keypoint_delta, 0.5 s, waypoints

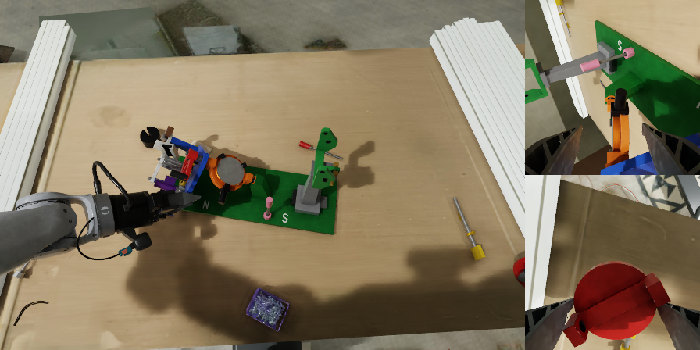R 551 656 116, 1 100 0, -95 1 -31, 66. L -148 607 258, 82 43 37, -49 86 9, 49. Camera 757, 0 89 46, 100 0 0

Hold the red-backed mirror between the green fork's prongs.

R406493560352484548441458559 L500500500498504501502496500
